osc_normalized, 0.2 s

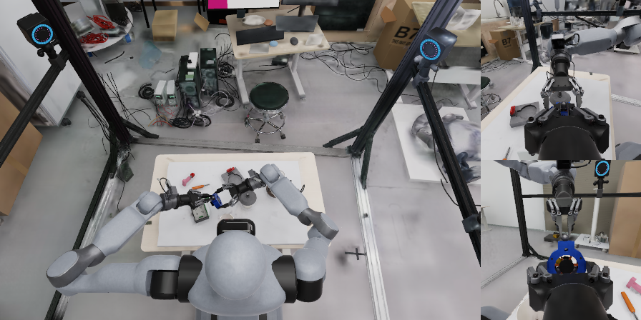R 411 107 196, -34 90 -28, 93 36 1, 76. L 403 121 252, 31 -81 -50, -94 -35 -1, 13. Camera -157 -11 1459, 54 0 -84, -1 -100 0

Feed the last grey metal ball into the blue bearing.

[0.000, 0.000, 0.000, 0.000, 0.000, 0.000, 0.21, -0.003, -0.001, 0.002, -0.003, 0.003, -0.003, 1.00]
